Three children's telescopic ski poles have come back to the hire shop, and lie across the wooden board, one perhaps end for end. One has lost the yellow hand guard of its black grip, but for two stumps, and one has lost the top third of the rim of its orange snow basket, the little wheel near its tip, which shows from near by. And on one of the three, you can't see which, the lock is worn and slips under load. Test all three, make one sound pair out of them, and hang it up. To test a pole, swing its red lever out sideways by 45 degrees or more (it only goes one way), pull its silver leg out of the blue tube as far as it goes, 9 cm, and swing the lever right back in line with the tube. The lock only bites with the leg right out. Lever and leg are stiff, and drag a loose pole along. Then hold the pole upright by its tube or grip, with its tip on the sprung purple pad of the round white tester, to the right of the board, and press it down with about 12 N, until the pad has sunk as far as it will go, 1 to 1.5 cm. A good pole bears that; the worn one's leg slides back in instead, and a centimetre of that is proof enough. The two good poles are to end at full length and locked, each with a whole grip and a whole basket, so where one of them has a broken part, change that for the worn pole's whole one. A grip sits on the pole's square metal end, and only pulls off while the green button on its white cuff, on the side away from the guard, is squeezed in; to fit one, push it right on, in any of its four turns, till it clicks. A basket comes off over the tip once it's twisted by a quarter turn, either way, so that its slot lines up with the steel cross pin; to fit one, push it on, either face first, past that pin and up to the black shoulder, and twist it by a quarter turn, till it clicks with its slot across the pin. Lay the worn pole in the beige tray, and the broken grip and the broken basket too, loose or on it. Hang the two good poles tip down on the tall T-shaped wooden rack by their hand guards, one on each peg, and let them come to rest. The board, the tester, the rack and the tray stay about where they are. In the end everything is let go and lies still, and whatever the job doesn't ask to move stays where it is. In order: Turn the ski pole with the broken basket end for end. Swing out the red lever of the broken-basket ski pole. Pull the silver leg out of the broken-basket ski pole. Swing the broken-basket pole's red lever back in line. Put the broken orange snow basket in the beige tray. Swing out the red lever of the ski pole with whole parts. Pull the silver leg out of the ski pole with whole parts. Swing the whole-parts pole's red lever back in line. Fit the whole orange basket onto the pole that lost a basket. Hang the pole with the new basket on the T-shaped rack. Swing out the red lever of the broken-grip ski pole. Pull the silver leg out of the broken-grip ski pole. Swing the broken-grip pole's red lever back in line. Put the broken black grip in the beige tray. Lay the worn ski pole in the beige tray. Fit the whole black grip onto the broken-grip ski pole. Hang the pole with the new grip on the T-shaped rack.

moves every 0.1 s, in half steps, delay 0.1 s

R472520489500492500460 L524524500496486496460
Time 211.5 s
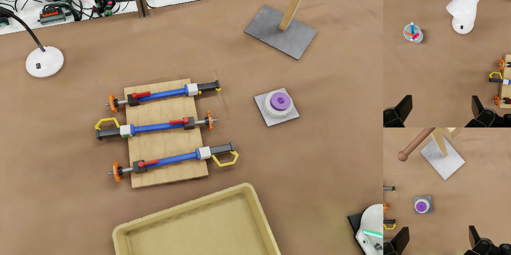C569 R612564380494600500596506526087e634527268 L345569316506599511596491526087e375525196

R446538476500484497460 L549548498493472493460
R413562463500478497463 L579576498491462489460
R407568457501474496473 L588584498489454488460
R404574458501472496482 L590590492488450487461
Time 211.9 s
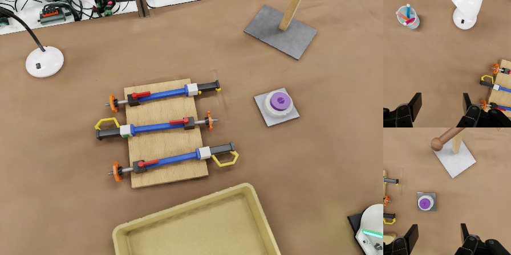C569 R598573375495600499592505538061e633526264 L357580315510599506587488548059e377525196

R405572459501472496492 L591590497488450487472
R404570460500472497500 L592588496489452488482
R407570460500472497500 L589586496489452488492
R404570460501472496500 L591586497488450487500
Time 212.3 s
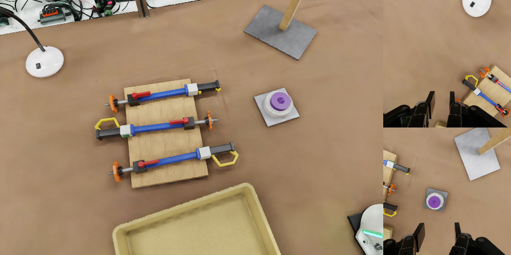C569 R577588365498600497582503558047e630526260 L376599315518598502562487577025e379525195

R403572462501474496500 L591588497488450487500
R403572462500474497500 L591590497488450487500
R404572463500472497500 L592590499489452488500
R403570462500472497500 L588586498489454488500
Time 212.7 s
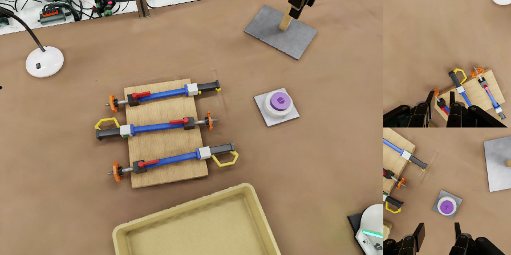C569 R558601357501600497570502571047e626526261 L393616314527596501532491594026e380525196

R401570460501472496500 L584580499489454488500
R403570462501472496500 L569568500491460489500
R401570463500472497500 L558558501494468492500
R400568465500474497500 L540538500497478495500
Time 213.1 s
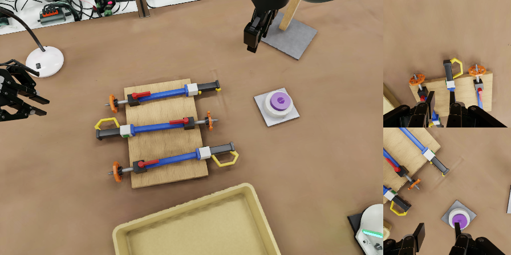C569 R535618347504600497550500586047e618530267 L412634313535594503496498600026e382526200

R402568466500474497500 L528526501498486496500
R401568463500472497500 L513510501499492499500
R401568463500472497500 L504504501
R400568465501472496500
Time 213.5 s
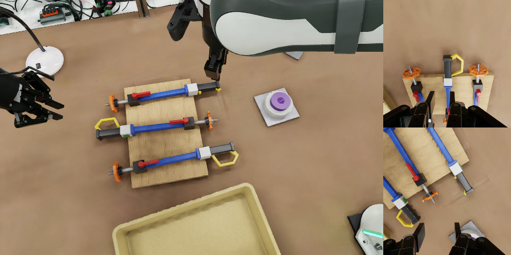C569 R514633338507600498531500595047e606537275 L417639313537593505487500599026e382527201

R399568463501472496500
R399570463500472497500
R399566466500474497500
R402566466500474497500
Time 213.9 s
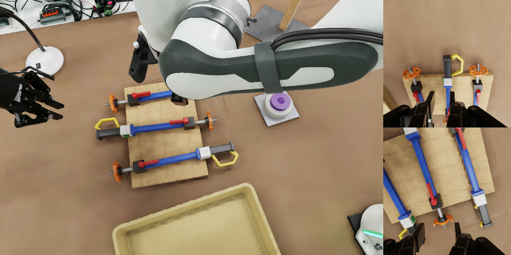C569 R495647330509600499513500599047e594547281 L417639313537593505487500599026e382527201

R403564465500474494500
R420552472498478496500
R432540480500482497500
R454524489501488499500
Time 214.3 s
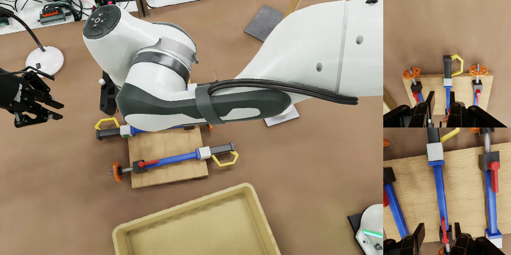C569 R474662322512599500492501600047e577566282 L417639313537593505486500599026e382527201

R468518491501492499500
R486508498
R496502504
R502498504
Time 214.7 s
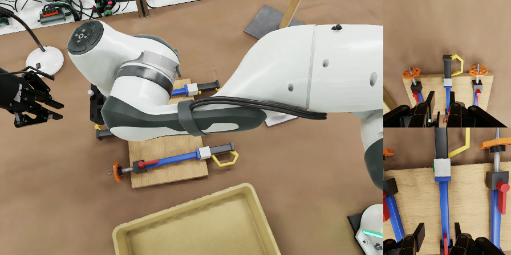C569 R469665320512599501487500599047e572574281 L417639313537593505486500599026e382527201

hold
hold
R499530504500498500500
R496560507500496500500
R498582509
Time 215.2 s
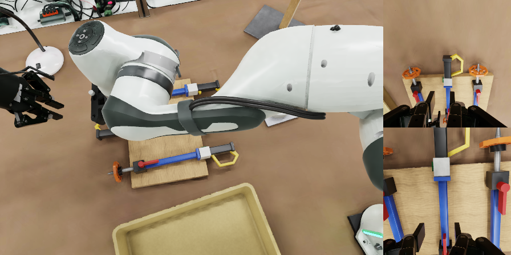C569 R469668320512599501486501599047e572575281 L417639313537593505486500599026e382527201

R499576507
R502548504
R503536503
R501520501501500499460
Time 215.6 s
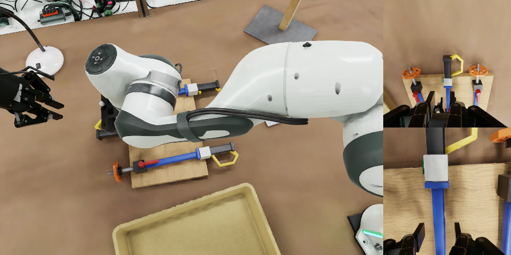C569 R469682321512599501485501599047e570581283 L417639313537593505486500599026e382527201

R500510500500500500460
R499500501500500500460
R500498503500500500464
R499498501500500500474
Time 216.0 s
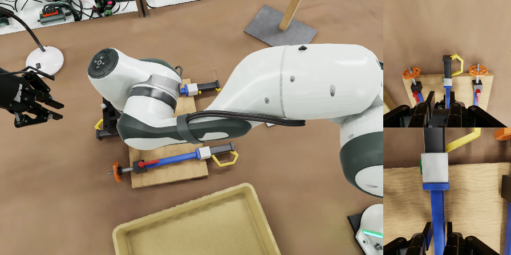C569 R469684321513599501485501599022e570582283 L417639313537593505486500599026e382527201

R500500500500500500481
R500500500500500500481
R500500500500500500481
R500464500
R500428500
R501396499500502500490
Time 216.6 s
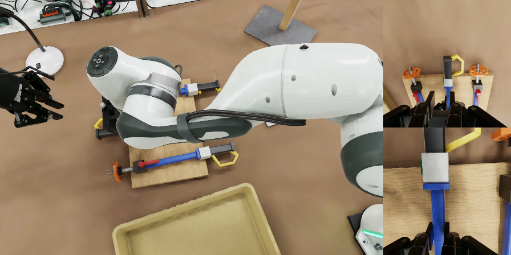C569 R469681322512599502485500599018e570581283 L417639313537593505486500599026e382527201

R503394497500506500490
R504430498500514500490
R504454498499520499490
R504480498499528499490
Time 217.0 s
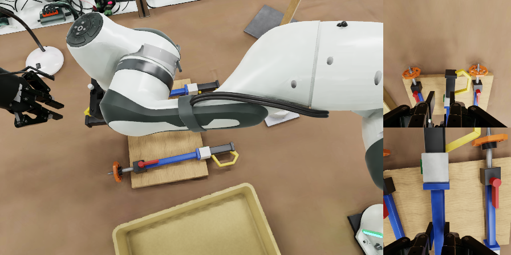C569 R470662321513599501492500600018e572574281 L417639313537593505486500599026e382527201

R504490501500534500490
R506498500500550500490
R508500499500564500490
R508496499500572500490
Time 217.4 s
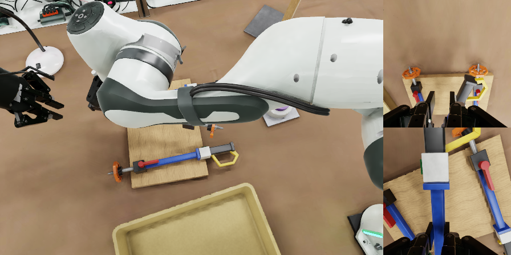C569 R471661322513599497525500597018e573573281 L417639313537593505486500599026e382527201

R510496498500576500490
R511498497500578503490
R511500499500578503490
R514498499500578500490
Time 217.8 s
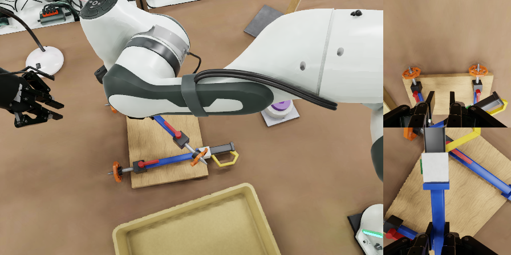C569 R473661322508599491574500568018e575570282 L417639313537593505486500599026e382527201

R511498499500578500490
R510498498500578500490
R510498498500578500490
R513498498500578500490
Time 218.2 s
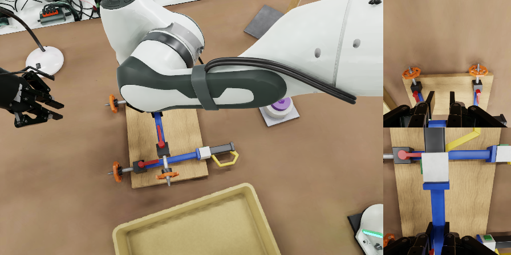C569 R475660322502599487599499514018e578564281 L417639313537593505486500599026e382527201

R510500498501576501490
R513500498501578501490
R511498499501578501490
R511498499501578501490
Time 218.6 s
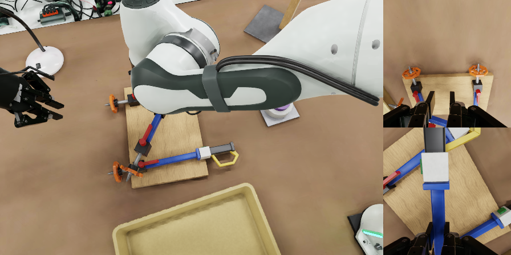C569 R477660322495599489590499457018e582557278 L417639313537593505486500599026e382527201

R511500499500578500490
R511500499500572500490
R510498501500566500490
R508498499501556501490 L533498505500500497500
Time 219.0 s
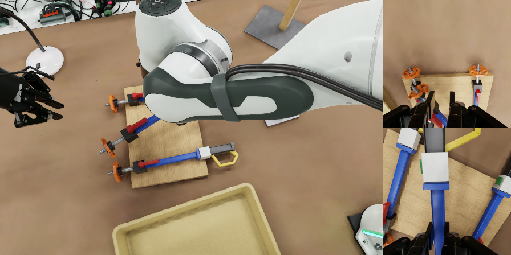C569 R479661323490599493553499416018e584552274 L417639313537593505486500599026e382527202

R508498499501548501490 L566498510500500494500
R508510499501538501490 L603504519501498493500
R507518501500530500490 L610512523501498493500
R504550501500522500490 L605530521
